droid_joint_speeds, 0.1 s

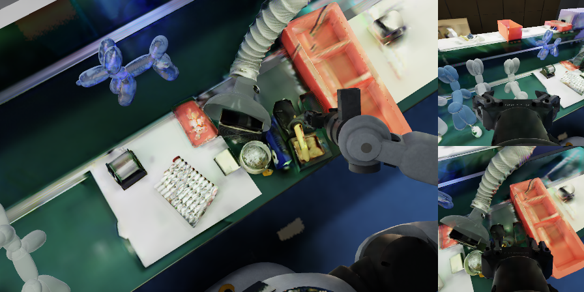R joints -142 13 94 141 130 -18 71, 351 -410 207, 51 -26 -82, -45 -89 0, 56. L joints 143 -52 -113 -121 -53 35 51, 303 463 297, 75 -30 -59, -38 -93 0, 102. Camera 108 46 1233, 28 -18 -94, -55 -84 0

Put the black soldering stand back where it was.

done
